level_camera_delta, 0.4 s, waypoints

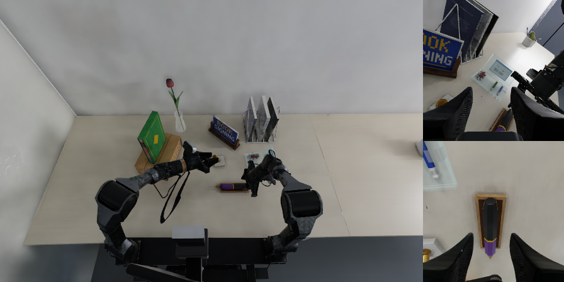R 168 973 373, -35 94 0, 1 0 -100, 46. L 13 858 448, 87 28 41, 50 -45 -74, 48. Camera 1043, 1 85 53, 100 -1 0

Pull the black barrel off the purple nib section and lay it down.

R500500500500501500499 L500505500497500500499
